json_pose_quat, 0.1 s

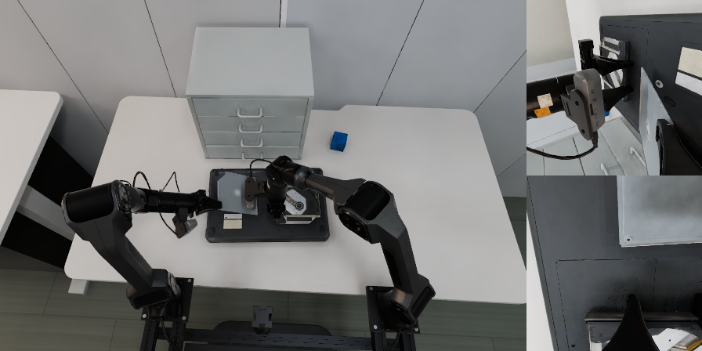R 288 19 52, -2 4 -100, 100 5 -2, 49. L 247 186 120, 16 -87 -47, -4 47 -88, 1. Camera -100 39 980, 46 2 -89, 4 -100 0
{"right": {"position": [0.288, 0.019, 0.052], "rotation": [0.019, -0.690, -0.723, -0.007], "gripper": 0.049}, "left": {"position": [0.247, 0.186, 0.120], "rotation": [0.061, -0.059, 0.856, -0.510], "gripper": 0.001}}

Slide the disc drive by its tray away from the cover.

{"right": {"position": [0.287, 0.011, 0.051], "rotation": [0.017, -0.690, -0.723, -0.003], "gripper": 0.050}, "left": {"position": [0.246, 0.187, 0.095], "rotation": [0.062, -0.055, 0.857, -0.509], "gripper": 0.000}}
